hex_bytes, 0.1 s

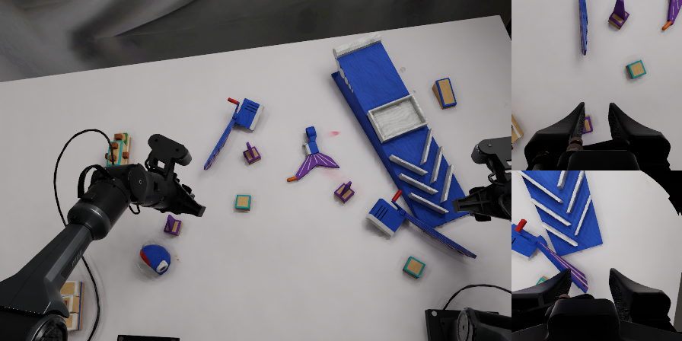R 338 703 234, 2 99 17, 100 -3 7, 48. L -221 734 290, 18 94 28, 87 -3 -49, 29. Camera 843, -9 91 41, 99 10 0

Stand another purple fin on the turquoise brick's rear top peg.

80080080080080080085E79C7E281781C7EC7ADB7D
